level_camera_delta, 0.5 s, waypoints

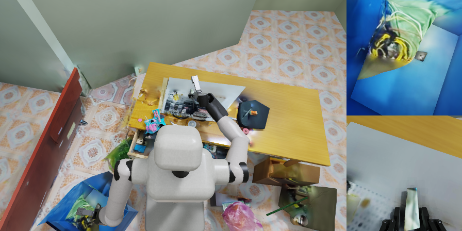R 162 1193 786, -14 76 64, 97 0 22, 34. L -480 1561 -11, -23 97 -5, 13 8 99, 70. Camera 1829, 1 89 45, 100 -2 0

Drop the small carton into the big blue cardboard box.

R500500500500500500486 L500500500500500500501
